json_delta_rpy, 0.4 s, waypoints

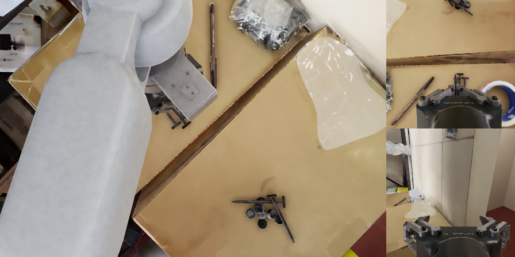R 420 -342 180, 93 26 -28, 27 -96 1, 102. L 608 123 64, -24 -21 -95, -67 74 1, 3. Camera 593 151 720, -3 -7 -100, 2 -100 7

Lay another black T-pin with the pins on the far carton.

{"left": {"position": {"x": 5.7, "y": 2.1, "z": -25.5}, "rotation": {"roll": 0.1, "pitch": -0.3, "yaw": -1.4}, "grip": 0.00}}
